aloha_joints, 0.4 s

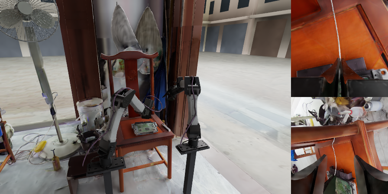R joints -16 113 93 -25 -36 35, 506 -305 595, 70 42 -58, -25 -61 -75, 43. L joints -51 118 69 18 -31 -11, 390 -80 492, 86 -26 -43, -33 -94 -8, 1. Camera -738 280 1094, 90 -28 -34, -30 -95 0
[-0.896, 2.056, 1.205, 0.319, -0.536, -0.197, 0.01, -0.281, 1.977, 1.615, -0.435, -0.635, 0.616, 0.50]

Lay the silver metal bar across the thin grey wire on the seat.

[-0.928, 2.038, 1.077, 0.557, -0.586, -0.216, 0.00, -0.191, 1.929, 1.604, -0.835, -0.472, 0.273, 0.51]
